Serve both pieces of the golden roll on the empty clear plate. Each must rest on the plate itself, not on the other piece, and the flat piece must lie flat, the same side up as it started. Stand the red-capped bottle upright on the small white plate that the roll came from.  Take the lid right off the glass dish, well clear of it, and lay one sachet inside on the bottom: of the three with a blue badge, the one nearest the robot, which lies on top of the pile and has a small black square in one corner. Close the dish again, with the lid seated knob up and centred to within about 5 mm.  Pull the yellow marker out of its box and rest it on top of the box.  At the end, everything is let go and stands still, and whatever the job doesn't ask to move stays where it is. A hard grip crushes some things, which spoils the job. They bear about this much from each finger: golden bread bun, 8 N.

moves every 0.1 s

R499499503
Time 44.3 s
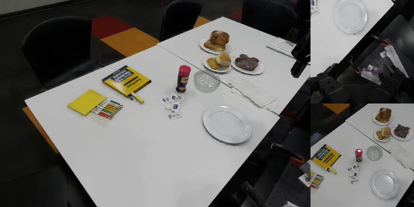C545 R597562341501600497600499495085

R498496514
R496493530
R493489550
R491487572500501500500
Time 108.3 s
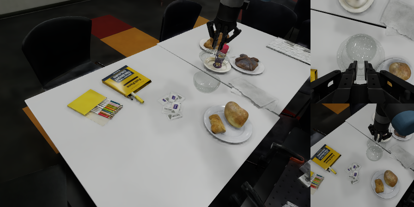C545 R570596431500600499584500445014

R467523517500497500490
R435547530500493500490
R402573539501490500490
R414564533501491500490
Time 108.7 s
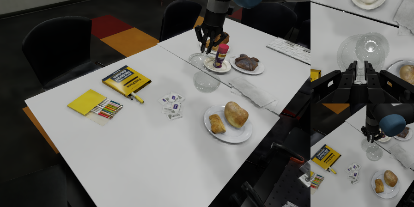C545 R558605437500600499586499449014

R400578529501490500490
R401581521501490500490
R423565514500492500490
R436555508500493500490
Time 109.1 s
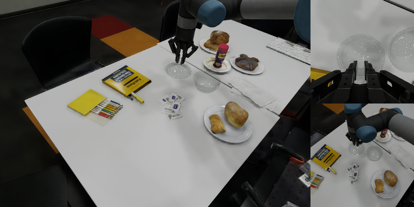C545 R536623443500600499590499456014

R459535504500496500490
R475521503
R486510502
R492504502
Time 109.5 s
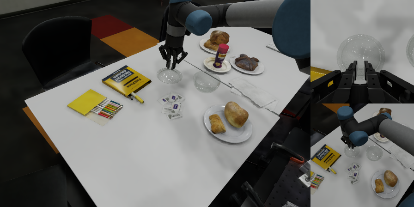C545 R529631443501600499591499458014

R496501502
R497499502
R498498501
R499498501
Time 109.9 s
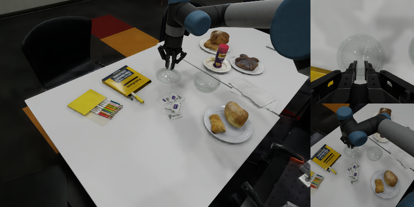C545 R528631444500600499591499458014

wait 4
R501505500
R501509500
R501510500
R501512499
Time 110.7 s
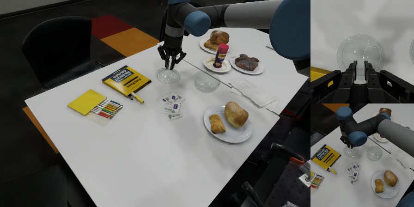C545 R527631444500600500591500458014

R501512499
R501512499
R501511499
R501509499
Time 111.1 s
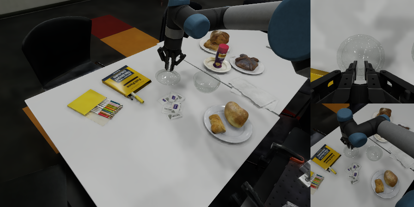C545 R527633444500600500591500458014

R501507499
R501505499
R501504499
R501504499500500500528
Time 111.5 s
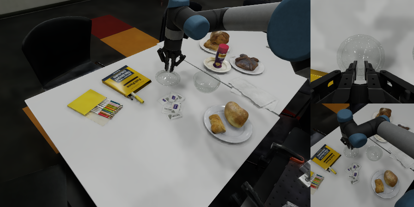C545 R528634444500600500591500458014

R501503499500500500528
R501501499500500500528
R501500500500500500528
R501499500500500500520
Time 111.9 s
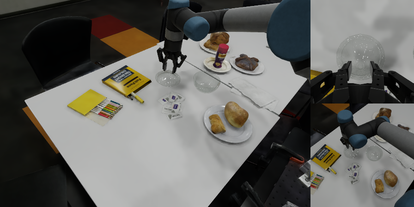C545 R528635443500600500591499458039

R500499500500500500506
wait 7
R500494501
R500490501
R500479501
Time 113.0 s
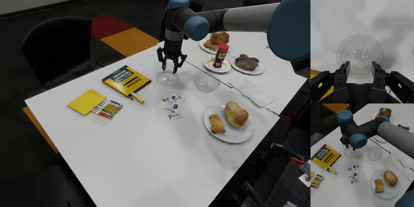C545 R528635443501600499591499458042

R500470501
R500473501
R500479501
R500486501
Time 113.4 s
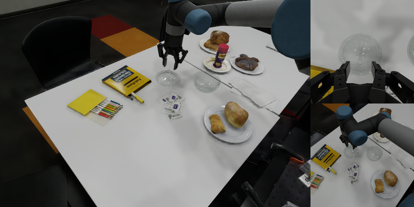C545 R528629443501600499591499458042

R500492501
R500495501
R500498501
hold
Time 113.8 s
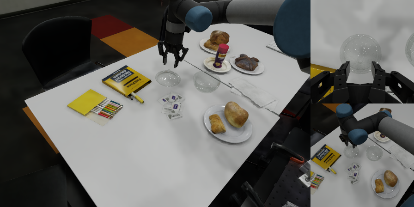C545 R528627443500600500591499458042

hold
R500502500
R500502500
R500502500
R500502500
R500502500
R500502500
R500502499
R500502499
R500502499
R500502499
R500502499
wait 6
R499502496
R499507483500498500500
R498513464500496500500
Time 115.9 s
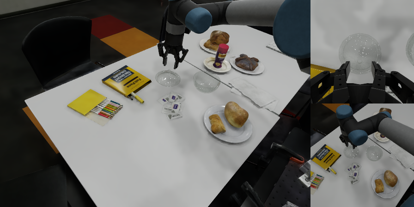C545 R528629442501600499591499459042

R499519441500494501500
R502523420501492501500
R506526402501491501500
R511527392501491501500
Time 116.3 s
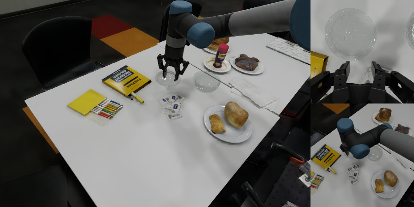C545 R528635425500600499593499464042

R516525390501491500500
R518521399501492500500
R516515420501494500500
R511508447501496500500
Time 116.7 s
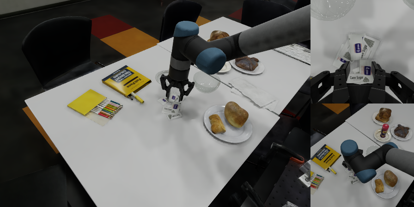C545 R532642401501600499595499470042

R507503469
R503499485
R501497493
R500496498
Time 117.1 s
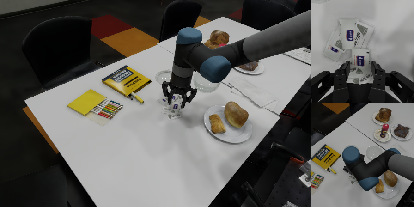C545 R534643395501600499596499471042

R499495500
R499496501
R499496501
R499498501
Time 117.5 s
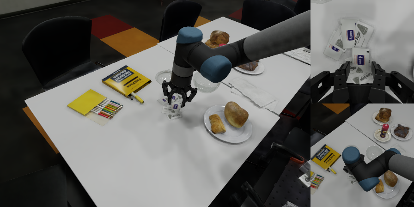C545 R534642395500600500596500471042

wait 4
R500503502
R500505504500501501500
R500508504
R500510503499502501500
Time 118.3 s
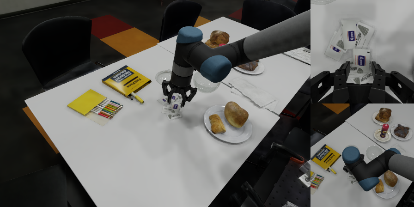C545 R533642396500600500596500471042

R500511503
R500512502
R501511501
R501510501
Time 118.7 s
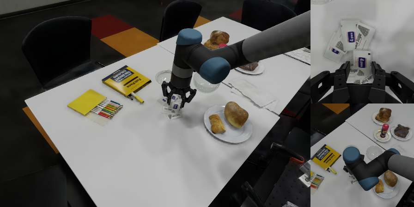C545 R533644396500600500595500470042

R501508501
R501507500
R501505500
R501505500
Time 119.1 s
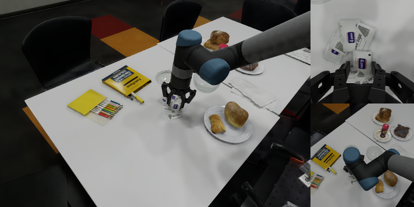C545 R533645396499600500595501470042

R501504500
R501504500
R501503500500500500491
R501503500500500500491
R501501500500500500491
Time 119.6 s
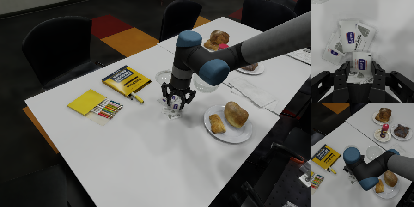C545 R533646396499600500595501470039

hold
hold
hold
hold
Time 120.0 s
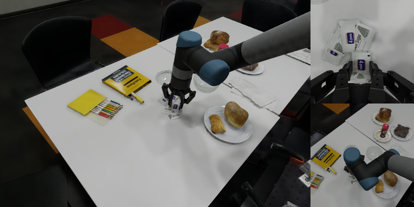C545 R533646396499600500595501470033

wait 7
R499495500
R499491500
R499474500
R499457501
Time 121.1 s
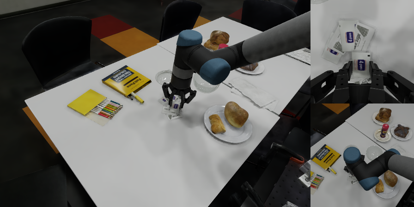C545 R534644396500600499595500470033

R499442501
R499432501
R499445502
R499460502
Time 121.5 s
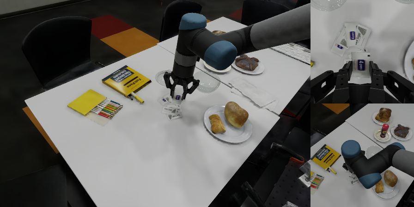C545 R534631396500600499595500470033

R498476502
R498487502
R498492502
R498496502
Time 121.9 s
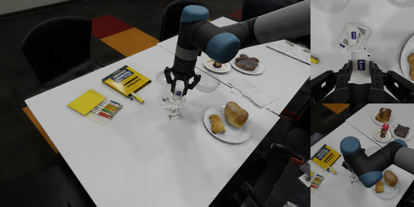C545 R534626396500600499595500470033

R499498501
hold
hold
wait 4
R500502499
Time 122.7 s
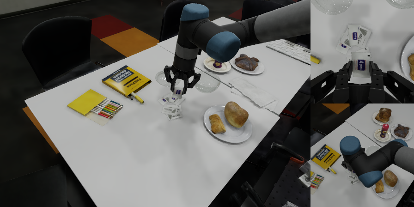C545 R533626396499600500595501470033

R501502499
R501502499
R501502499
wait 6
R504500506
R516501521500496500500
R533502541500492500500
R553503562500488500500
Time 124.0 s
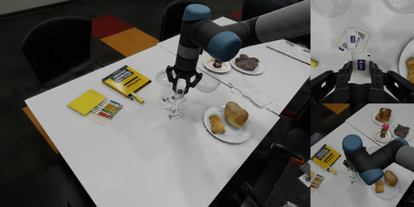C545 R537627400500600499596500473033

R572505579500484500500
R586505587500482500500
R592506586500481500500
R588505577501482500500
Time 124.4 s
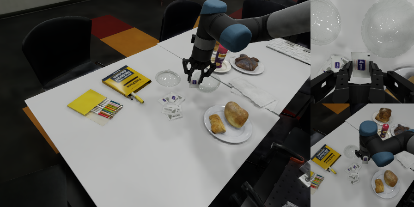C545 R555628419500600499599500486033

R572504560501486500500
R550502540501491500500
R530500524500495500500
R516499514
